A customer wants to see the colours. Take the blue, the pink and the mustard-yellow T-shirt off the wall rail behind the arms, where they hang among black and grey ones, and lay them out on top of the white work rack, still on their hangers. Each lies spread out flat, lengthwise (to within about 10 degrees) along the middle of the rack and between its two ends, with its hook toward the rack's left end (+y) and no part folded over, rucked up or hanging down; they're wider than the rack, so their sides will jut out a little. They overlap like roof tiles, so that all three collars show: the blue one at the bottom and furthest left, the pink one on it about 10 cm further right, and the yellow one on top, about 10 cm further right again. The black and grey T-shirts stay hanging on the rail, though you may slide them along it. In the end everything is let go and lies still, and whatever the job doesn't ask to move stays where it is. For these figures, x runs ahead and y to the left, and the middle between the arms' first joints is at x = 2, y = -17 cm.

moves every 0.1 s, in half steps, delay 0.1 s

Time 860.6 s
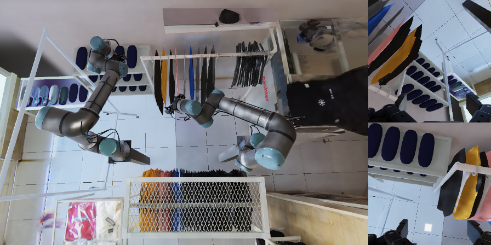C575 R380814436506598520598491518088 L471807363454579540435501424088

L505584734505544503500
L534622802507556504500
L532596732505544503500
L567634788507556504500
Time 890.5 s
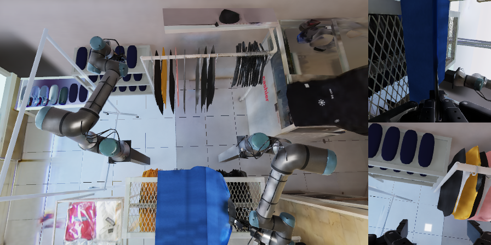C575 R380814436506598520598491518088 L567829183420550534447415500007

L536538502500500502493
L536538502
L536538504
L534534503500500502493
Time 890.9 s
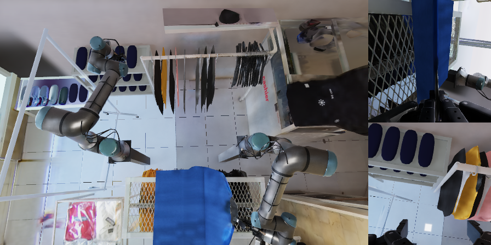C575 R380814436506598520598491518088 L571832183420549534448415500007

L534534503
L534534503501500504493
L536536502
L536538502
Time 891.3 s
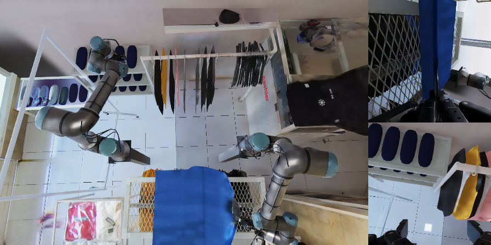C575 R380814436506598520598491518088 L575837183420549534449414501007

L536538502
L535536501501500504493
L535536501
L533534501
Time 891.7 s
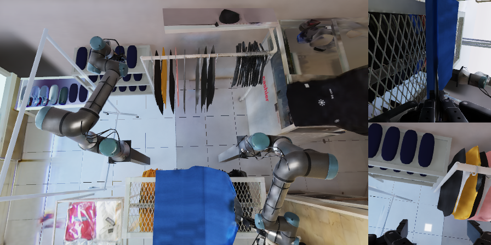C575 R380814436506598520598491518088 L580841183419547534450414500007

L533534501499500504493
L533536501499500504493
L533536501501500506493
L535538501
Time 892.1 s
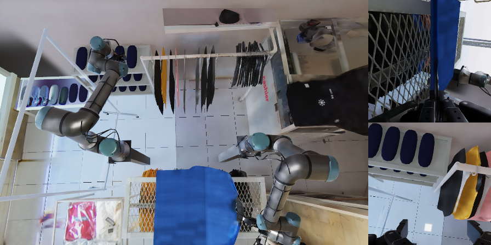C575 R380814436506598520598491518088 L584845183418546534451413500007

L535538501501500506493
L533536501
L533536501501500506493
L531534500
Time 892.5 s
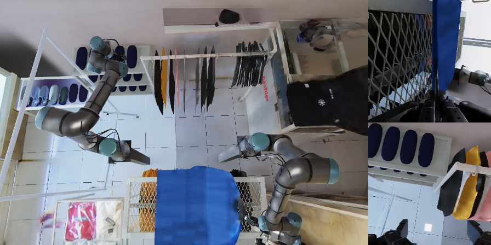C575 R380814436506598520598491518088 L588850183417544534453412500007

L529534500501500506493
L524534501
L520532500
L518530500
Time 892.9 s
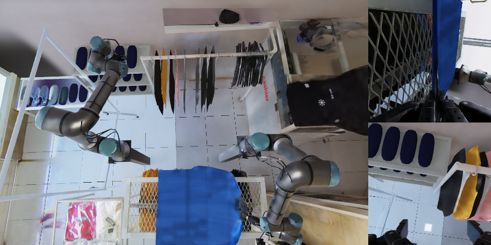C575 R380814436506598520598491518088 L591854183416542535455410500007

L516526501499498504493
L514524501
L514522501
L512520501
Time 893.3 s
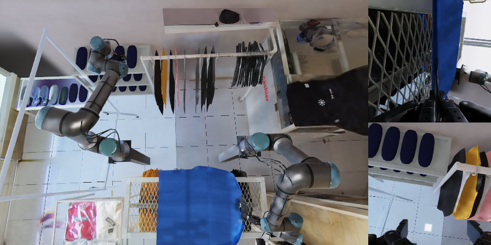C575 R380814436506598520598491518088 L593857183415541534457410500007

L510518502
L510516502
L508516502502500502493
L508514502
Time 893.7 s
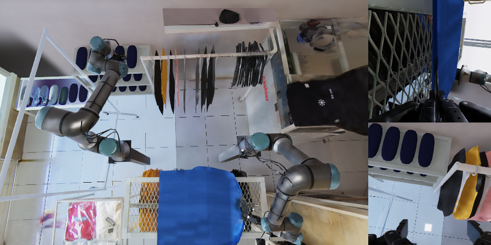C575 R380814436506598520598491518088 L594859183415540534457410500007

L508514502
L506512499
L506510501
L506508501
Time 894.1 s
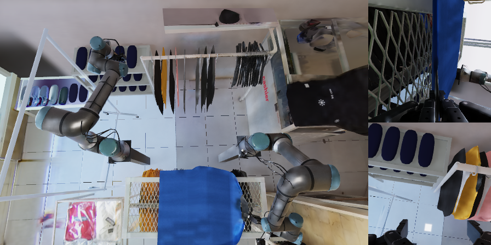C575 R380814436506598520598491518088 L595861183415539534458409500007

L506508501
L506508501
L506508501500500502493
L506508501
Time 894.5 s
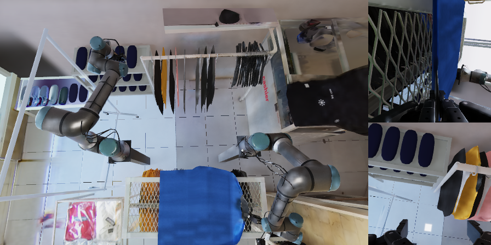C575 R380814436506598520598491518088 L596861183415539534458409500007

L504508501
L504508501
L504508499
L504508499
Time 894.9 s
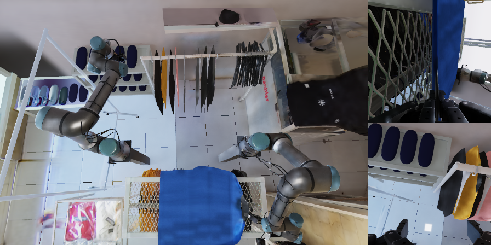C575 R380814436506598520598491518088 L596862183414539534459409500007

L504506499
L504506501
L502504500
hold
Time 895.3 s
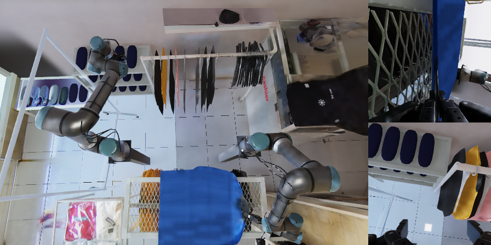C575 R380814436506598520598491518088 L597863183414539534459409500007

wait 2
L502500500500500500522
L502500500500500500522
L500500500500500500522
L500500500500500500522
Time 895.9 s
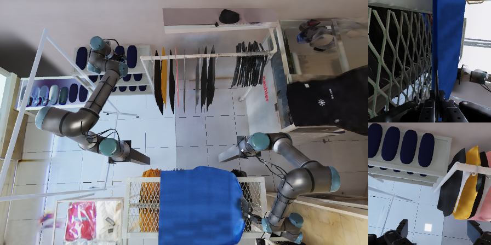C575 R380814436506598520598491518088 L597863183414539534459409500007

L500500500500500500518
hold
hold
hold
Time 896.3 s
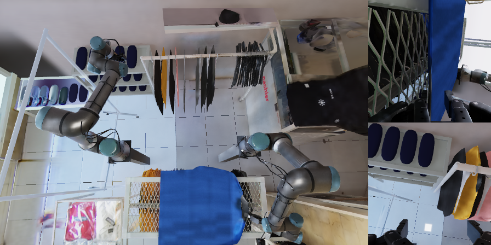C575 R380814436506598520598491518088 L597863183414539534459409500029

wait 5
L511498496
L522498492
L533496489
L540496484
L540496484
L540494484
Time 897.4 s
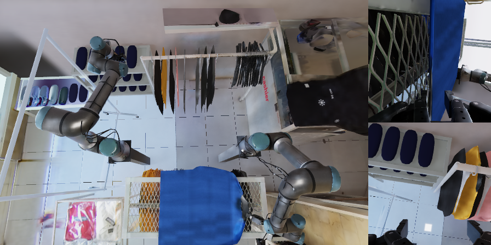C575 R380814436506598520598491518088 L600863182414539534459409500030

L540492484
L543490483
L545488483
L540488484
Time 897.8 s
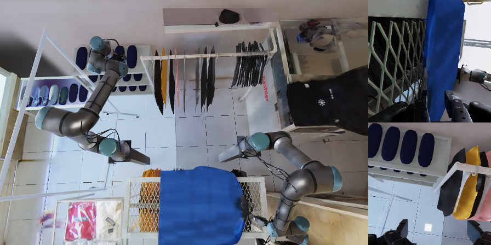C575 R380814436506598520598491518088 L605862180414539534459409500030

L536456485
L534424487
L520382492500500500524
L509348496500500500524
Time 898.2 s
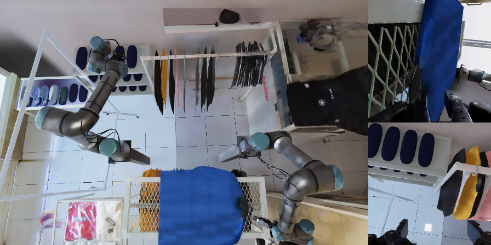C575 R380814436506598520598491518088 L610858178414538534459409500030

L502374500500500500524
L500408502500500500524
L498446502500500500516
L498470502
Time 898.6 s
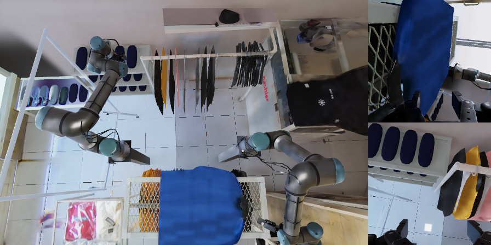C575 R380814436506598520598491518088 L610844178414538534459409499051

L498484500
L498492500
L500496500
hold
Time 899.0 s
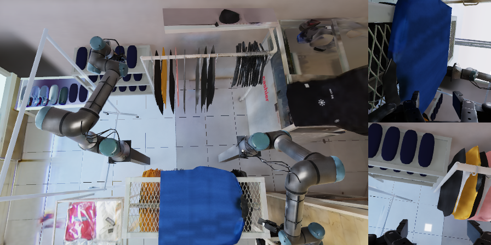C575 R380814436506598520598491518088 L610841178414538534459409499054

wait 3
L496502501500502500500
L481502504501506496500
L457500509504512493500
L429500517507518485500
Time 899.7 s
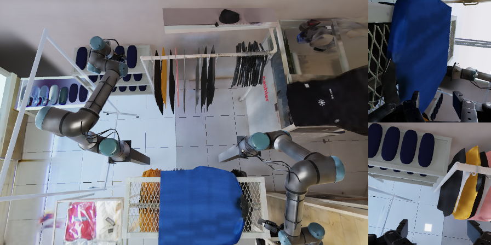C575 R380814436506598520598491518088 L610840178415539535459409500054

L398498529510526480500
L370500542512532472500
L345500555511536466500
L326500569511542457500
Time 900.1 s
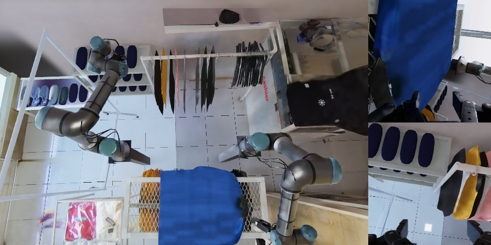C575 R380814436506598520598491518088 L601840180420543542453412500054

L308500584509544451500
L297500600505546446500
L289500614500546441500
L286498630493546439500
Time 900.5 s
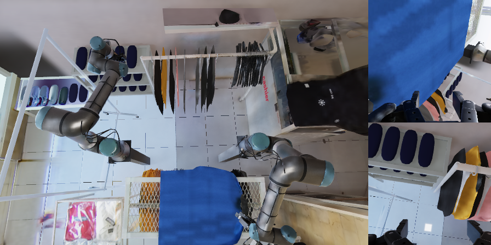C575 R380814436506598520598491518088 L579840188438553557439421506054

L285498646487544438500
L338498617486532452500
L340496627481530455500
L341494642475528456500
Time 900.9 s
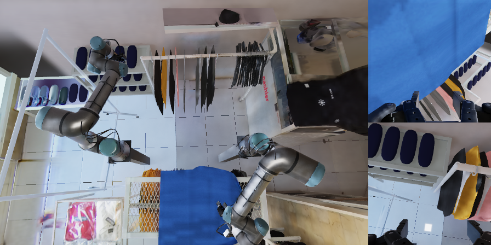C575 R380814436506598520598491518088 L551840205467569565422441523054

L330492664466528456500
L323488687460526459500
L364490649466518468500
L370488660463516474500
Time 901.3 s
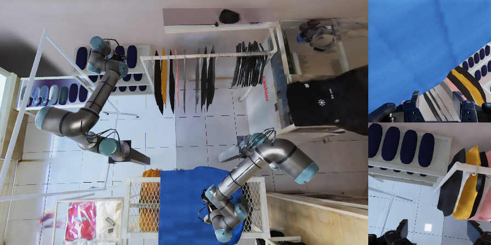C575 R380814436506598520598491518088 L531838223488580558417460538054

L374484669461514479500
L371478691458512485500
L373472710455510490500
L383468722456506497500
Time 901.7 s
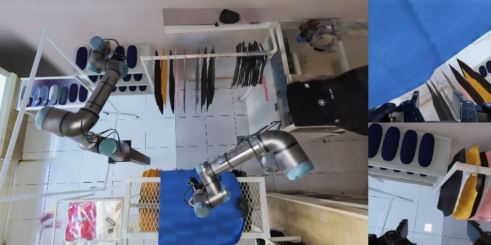C575 R380814436506598520598491518088 L517837240499588547416473548054

L397466725458504503500
L411464722463502510500
L427462716468500514500
L440462702474498517500
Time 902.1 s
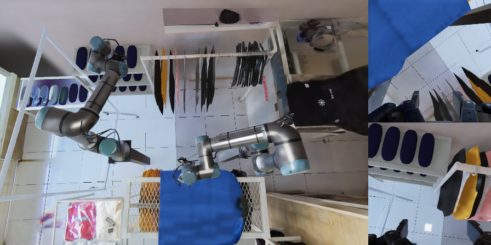C575 R380814436506598520598491518088 L501832270501596528418484554054

L456462685480498518500
L467466665484498517500
L478470641488498516500
L486476612493498513500
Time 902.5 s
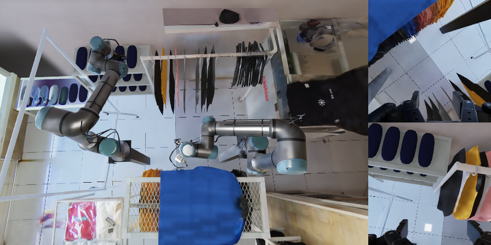C575 R380814436506598520598491518088 L495828290494598520418484555054

L493484580496498509500
L495490550497498505500
L498496528
L499498514
